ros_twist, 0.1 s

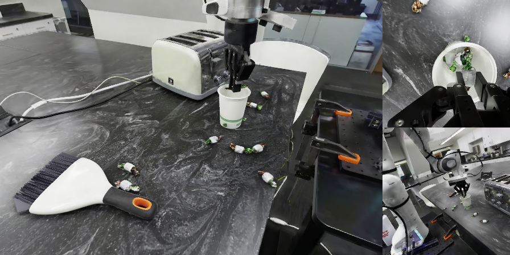R 435 38 125, -3 -2 -100, -65 76 0, 20. Camera 305 581 385, 35 -73 -59, -90 -43 0

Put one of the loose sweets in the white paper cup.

twist: {linear: {x: -0.003, y: 0.002, z: -0.048}, angular: {x: 0.00, y: 0.03, z: 0.00}}
gripper: {position: 0.000}
